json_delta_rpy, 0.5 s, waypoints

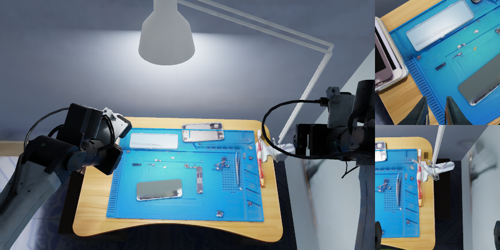R 279 -317 298, 46 -1 -89, -1 -100 0, 98. L 293 159 174, 41 -24 -88, -51 -86 -1, 18. Camera -3 -34 864, 49 1 -87, 3 -100 0

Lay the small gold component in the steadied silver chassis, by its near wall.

{"left": {"position": {"x": 15.3, "y": -95.5, "z": -132.4}, "rotation": {"roll": -0.9, "pitch": -0.2, "yaw": -26.3}, "grip": 0.19}}
